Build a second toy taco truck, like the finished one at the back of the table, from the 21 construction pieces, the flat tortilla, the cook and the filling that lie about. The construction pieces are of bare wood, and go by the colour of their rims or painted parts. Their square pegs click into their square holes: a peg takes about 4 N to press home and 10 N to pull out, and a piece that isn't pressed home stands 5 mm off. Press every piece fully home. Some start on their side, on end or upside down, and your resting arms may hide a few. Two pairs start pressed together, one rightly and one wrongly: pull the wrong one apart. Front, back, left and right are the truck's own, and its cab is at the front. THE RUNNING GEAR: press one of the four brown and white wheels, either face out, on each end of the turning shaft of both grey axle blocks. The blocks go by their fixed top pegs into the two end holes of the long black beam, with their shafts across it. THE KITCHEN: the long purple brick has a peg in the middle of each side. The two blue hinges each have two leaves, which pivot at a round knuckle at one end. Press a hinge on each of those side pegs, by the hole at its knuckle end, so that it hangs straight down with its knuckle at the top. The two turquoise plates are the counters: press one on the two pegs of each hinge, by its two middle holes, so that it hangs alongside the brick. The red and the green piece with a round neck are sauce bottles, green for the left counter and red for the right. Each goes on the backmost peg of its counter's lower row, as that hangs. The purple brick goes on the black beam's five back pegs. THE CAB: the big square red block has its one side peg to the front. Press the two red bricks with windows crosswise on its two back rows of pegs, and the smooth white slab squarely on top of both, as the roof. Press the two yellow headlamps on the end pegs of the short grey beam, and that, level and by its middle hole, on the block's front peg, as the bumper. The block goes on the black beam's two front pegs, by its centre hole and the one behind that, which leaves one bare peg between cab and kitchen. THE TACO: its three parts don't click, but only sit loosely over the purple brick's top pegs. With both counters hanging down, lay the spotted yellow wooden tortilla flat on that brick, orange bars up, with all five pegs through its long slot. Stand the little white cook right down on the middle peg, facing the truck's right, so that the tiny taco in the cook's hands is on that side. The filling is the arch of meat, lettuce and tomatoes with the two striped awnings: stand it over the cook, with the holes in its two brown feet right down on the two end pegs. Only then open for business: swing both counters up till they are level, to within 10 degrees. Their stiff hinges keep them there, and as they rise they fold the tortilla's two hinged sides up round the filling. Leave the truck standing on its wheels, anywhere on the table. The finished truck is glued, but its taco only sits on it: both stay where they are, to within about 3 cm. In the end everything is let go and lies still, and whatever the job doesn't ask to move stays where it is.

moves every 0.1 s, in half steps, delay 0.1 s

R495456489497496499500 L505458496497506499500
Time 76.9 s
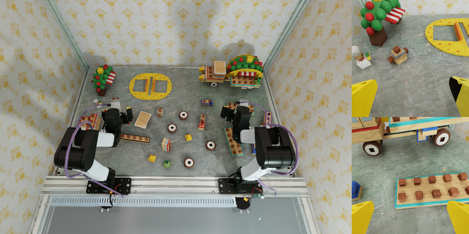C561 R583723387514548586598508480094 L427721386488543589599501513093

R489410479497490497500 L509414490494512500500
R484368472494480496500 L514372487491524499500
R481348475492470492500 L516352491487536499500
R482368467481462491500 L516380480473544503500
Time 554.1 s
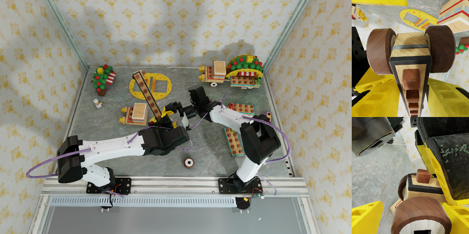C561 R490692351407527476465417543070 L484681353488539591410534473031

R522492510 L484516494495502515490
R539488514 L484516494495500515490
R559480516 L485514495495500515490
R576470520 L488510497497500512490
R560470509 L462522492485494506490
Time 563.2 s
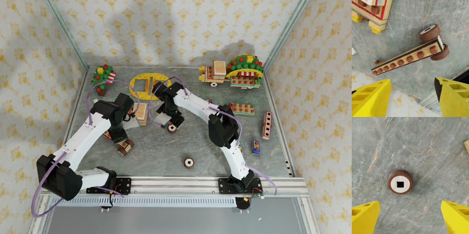C561 R494719366492600501424493565078 L435699342479597515548523415056

R523542488497504482500 L459460506520438500500
R515534489496504486500 L457466507520438502500
R513532490496502486500 L456470510520438502500
R512532488497502488500 L456478510520440502500
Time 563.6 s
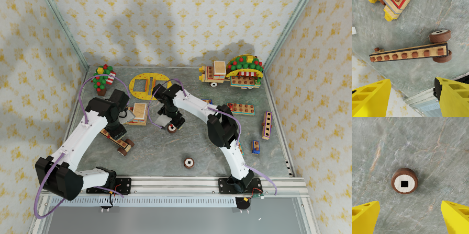C561 R496720365496600501425496566078 L432696343478596516570527434056

R512532488497502488500 L455484512522440500500
R511530491495502489500 L459490515522440500500
R504520494497500493500 L459496517524440501500
R500510496 L465504519526440500500
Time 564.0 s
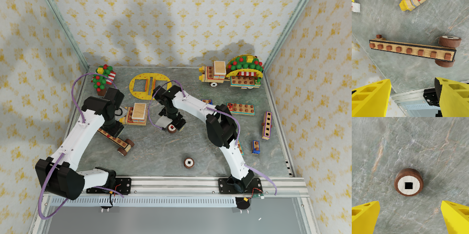C561 R498724365500600500426500567078 L428695344477596515586528457056

R498498494 L465512521526440500500
R498494494 L467516520526440500500
R498494496 L470516521529440501500
R499494498 L470516521530438500500
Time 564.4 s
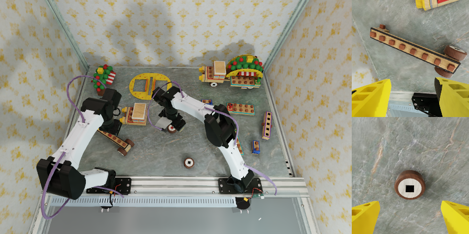C561 R498725364501600499426501567078 L425698345475596516595527483056

R502494499 L470518521530438500500
R502494499 L472516521532438499500
R502494499 L472516521532438499500
R502494499 L473516518532438499500
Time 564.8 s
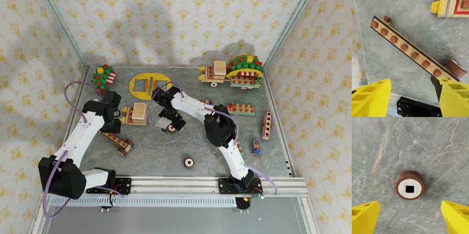C561 R497725364501600499426501567078 L424703346474595517596525510056

R502494499 L473516518532438499500
R502494499 L473516518532438499500
R502494499 L474516520535438500500
R502494499 L475516517535438500500
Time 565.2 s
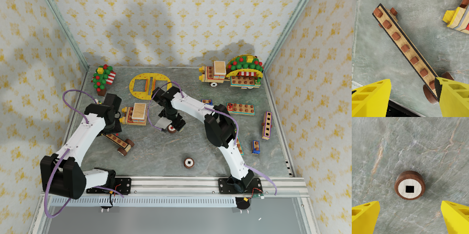C561 R497725364501600499426501567078 L423708347472594518591519537056

R502496499 L475516517535438500500
R502496499 L477516516535438500500
R500496500 L477514518535438500500
R500496500 L477516518535438500500
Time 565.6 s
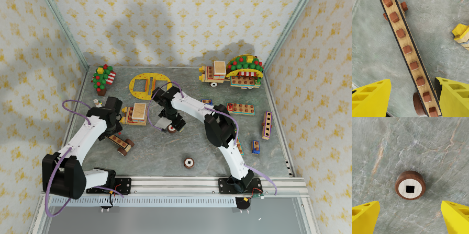C561 R498725364501600499426502567078 L422713348470593520578512562056

R500496500 L479516517532442499500
R500496500 L480510515527454502500
R500496500 L480508515519470505500
R500496500 L476508515515480509500
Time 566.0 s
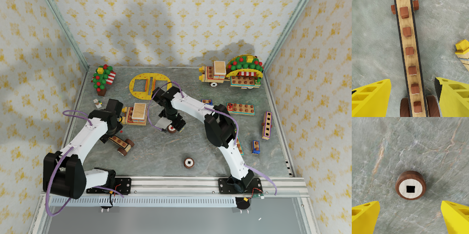C561 R498725364502600499426502567078 L422716349469593522561502579056

R500496500 L475510513511486511500
R500496500 L473512514509490511500
R500496500 L471510514509492511500
R500496500 L472506512509492511500
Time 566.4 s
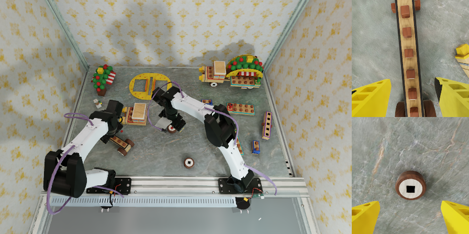C561 R498725364502600499426502567078 L421718350469592523558499581056

L476500510507494510500
L478496509507494510500
L479496507505494511500
L479494507505496511500
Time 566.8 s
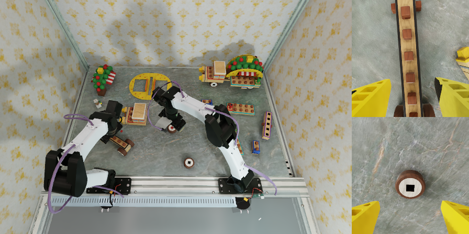C561 R498724364501600499426501567078 L421719350469592523557498582056

L479494507505496511500
L481494506505496511500
L486496504503498507500
L492498501
